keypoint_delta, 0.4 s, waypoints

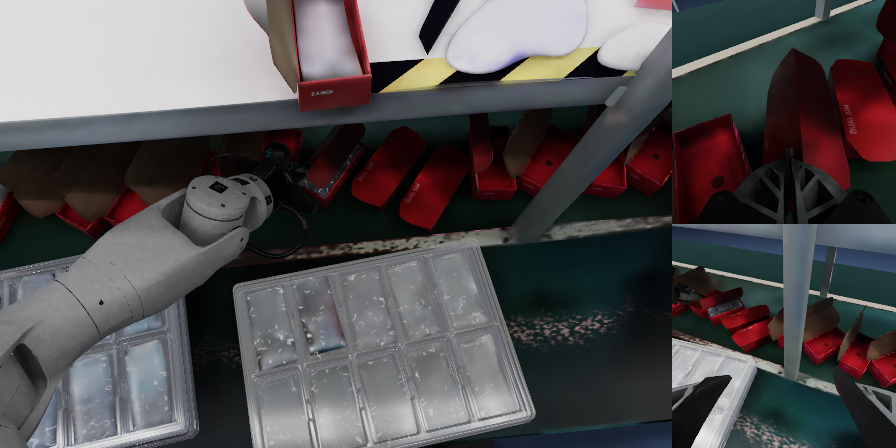R 418 524 180, -39 59 71, 89 3 46, 82. L -54 775 443, 42 62 67, 84 0 -54, 0. Camera 877, 0 92 40, 100 0 0

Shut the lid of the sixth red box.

L527540482502500499502501499
